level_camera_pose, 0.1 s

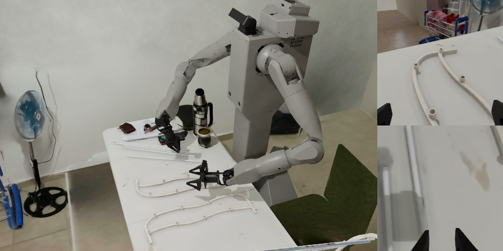R -62 1316 1664, 44 89 -15, -26 -3 -96, 23. L 7 1306 1415, -97 15 17, 17 0 99, 89. Camera 1421, 0 56 83, 100 0 0
R484829666544589485474497404023 L502826604403515517517500599089

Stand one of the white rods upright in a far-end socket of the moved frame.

R495840669552585490483499401024 L502826604403515517517500599090
